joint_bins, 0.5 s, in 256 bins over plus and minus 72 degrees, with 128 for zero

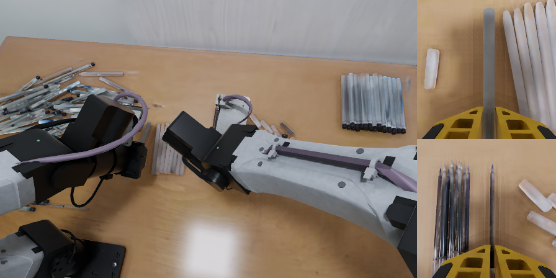R joints 62 119 75 -29 37 59, 289 26 27, 64 -6 -77, -6 -100 2, 2. L joints -26 66 28 -30 -8 -20, 219 230 35, 40 -4 -92, -8 -100 1, 8. Camera 56 6 554, 38 13 -91, 14 -99 -8

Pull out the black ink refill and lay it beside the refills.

128 130 127 131 128 128 0 128 132 125 135 127 127 0
